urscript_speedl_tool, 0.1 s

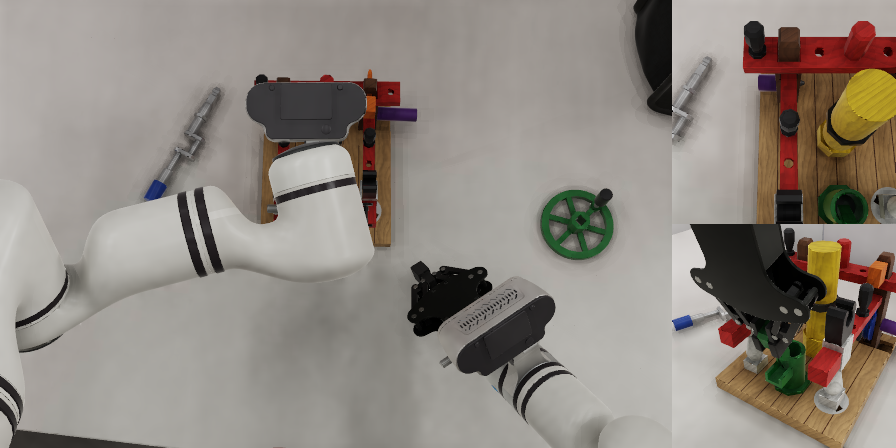R 90 959 222, -44 62 65, 83 0 55, 0. L -11 925 274, 0 97 26, 100 0 -2, 10. Camera 1018, 0 96 28, 100 0 0

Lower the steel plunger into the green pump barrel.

speedl(in_tool([0.000, 0.000, 0.000, 0.00, 0.00, 0.00]), a=5) # right
rq_move(255) # right
speedl(in_tool([0.002, 0.000, -0.003, 0.00, 0.00, 0.00]), a=5) # left
rq_move(255) # left
